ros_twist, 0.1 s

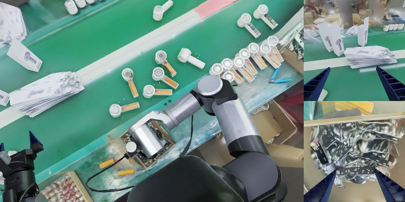R 246 -60 59, 0 0 -100, 99 12 0, 85. L 495 379 240, 96 -6 -28, -8 -99 -6, 103. Camera 173 -26 1023, 23 -14 -96, -52 -86 0

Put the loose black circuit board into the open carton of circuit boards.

right_twist: {linear: {x: 0.000, y: 0.002, z: -0.003}, angular: {x: 0.02, y: 0.00, z: 0.08}}
right_gripper: {position: 0.102}
left_twist: {linear: {x: 0.000, y: 0.000, z: 0.000}, angular: {x: 0.00, y: 0.00, z: 0.00}}
left_gripper: {position: 0.103}
